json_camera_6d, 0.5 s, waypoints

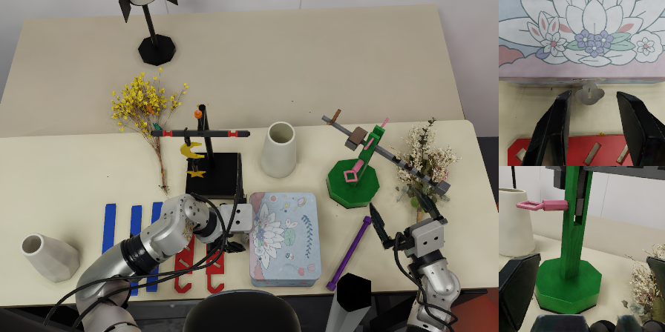R 273 63 812, -34 -84 43, 93 -36 3, 82. L -14 142 840, 59 38 71, -1 88 -47, 33. Camera 864, -1 -46 -89
{"right": {"position": [0.273, 0.063, 0.812], "rotation": [-0.134, -0.410, -0.902, 0.932, -0.363, 0.027], "gripper": 0.082}, "left": {"position": [-0.014, 0.142, 0.840], "rotation": [0.806, -0.270, -0.527, -0.010, 0.884, -0.468], "gripper": 0.033}}

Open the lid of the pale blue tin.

{"right": {"position": [0.273, 0.063, 0.811], "rotation": [-0.134, -0.410, -0.902, 0.932, -0.363, 0.027], "gripper": 0.082}, "left": {"position": [-0.013, 0.141, 0.844], "rotation": [0.806, -0.277, -0.523, 0.005, 0.887, -0.462], "gripper": 0.032}}
